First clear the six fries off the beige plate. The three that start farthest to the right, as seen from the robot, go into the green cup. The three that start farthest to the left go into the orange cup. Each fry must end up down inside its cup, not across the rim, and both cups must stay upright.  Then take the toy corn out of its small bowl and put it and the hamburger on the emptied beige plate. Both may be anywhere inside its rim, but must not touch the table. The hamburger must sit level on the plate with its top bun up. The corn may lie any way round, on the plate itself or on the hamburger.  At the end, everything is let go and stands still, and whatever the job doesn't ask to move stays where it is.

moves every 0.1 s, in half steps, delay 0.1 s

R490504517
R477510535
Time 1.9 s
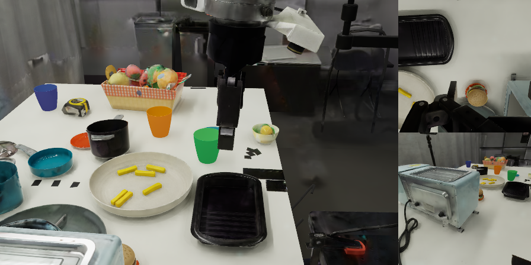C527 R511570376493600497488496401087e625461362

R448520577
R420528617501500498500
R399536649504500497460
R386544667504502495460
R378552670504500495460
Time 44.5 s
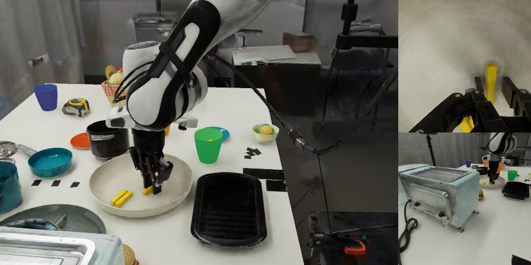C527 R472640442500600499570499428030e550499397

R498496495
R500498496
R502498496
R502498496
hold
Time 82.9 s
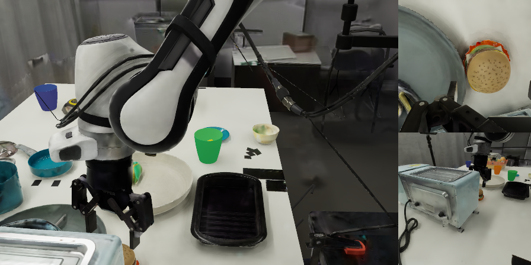C527 R463624377496599488590499457087e556483381

R495560496
R494542499
R496530500
R495520502
R495514502
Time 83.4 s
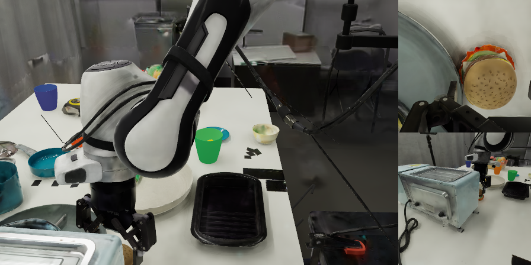C527 R464632376496599487591498458087e552488382

R495510502
R495510502
R496510503
R496510503
R497508501
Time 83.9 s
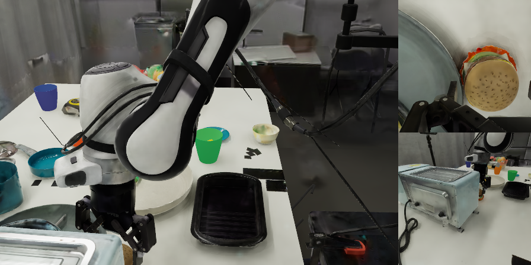C527 R464633376496599488591499459087e551488382

R497504501
hold
hold
hold
hold
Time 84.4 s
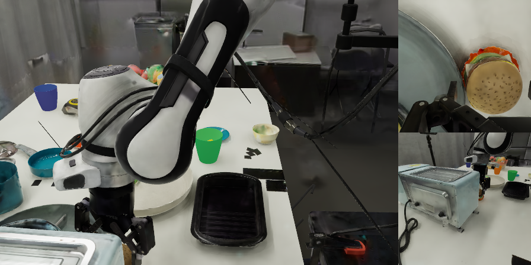C527 R463634377496599489591499458087e551489382

hold
R503498499500500500460
R503498499500500500460
R503498499500500500460
R503498499500500500460
R504500500500500500460
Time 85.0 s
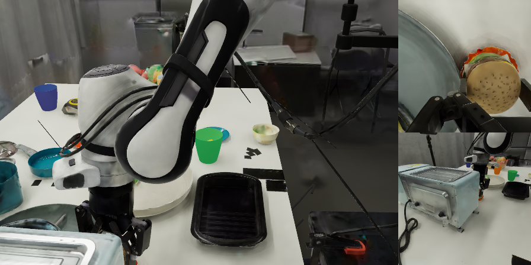C527 R463634377496599489591500458064e551489382

R505502498500500500460
R505502498500500500460
R504500500500500500460
R503500499
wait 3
R505480498
R507460499
R511410501
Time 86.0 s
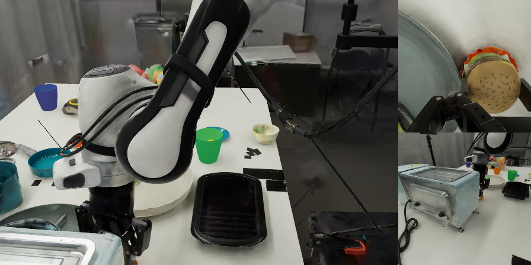C527 R463634377495599489591500458063e552488382

R512362503
R520352547
R528358591
R539408638
R543456662495498496490
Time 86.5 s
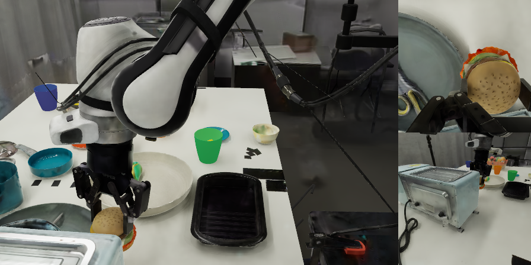C527 R463615385494599492590502457063e560480381

R541492667494498495490
R532510666491496496490
R521516662490496498490
R509522664490496498490
R501546638490496498490
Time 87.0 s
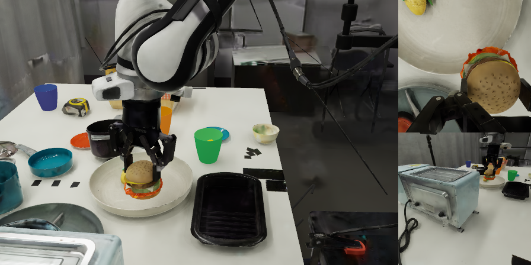C527 R472613418495600493590501457063e565479390

R495570615489496499490
R488580567491496500490
R483582532491496500490
R477566511493496501490
R475552506496496503490
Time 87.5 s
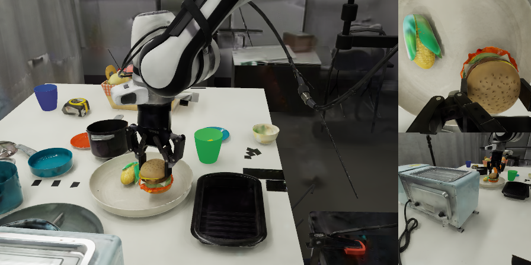C527 R475626435497600491590499456063e562488400

R477534507498494504490
R478524509498494504490
R481512511
R483504512
R483500512
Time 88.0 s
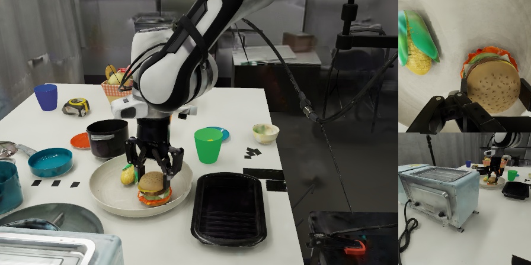C527 R474632435496599489590499457063e559492403

R484498510
R484500510
R487500509
R488500507
R493500506
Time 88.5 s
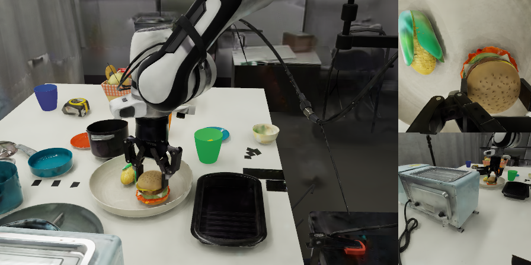C527 R473632436496599490591500458063e559493403

R497500501
hold
R504498497
R504498497
R504498497
R504498497
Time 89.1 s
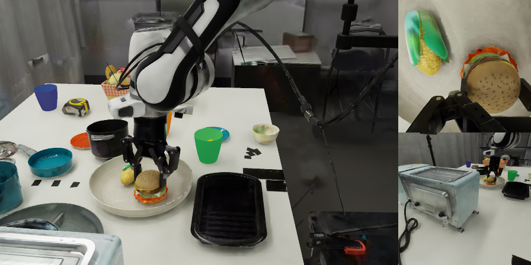C527 R472632437495599490591500459063e559494404

R504498497
R502498496
hold
hold
R502500496500502500524
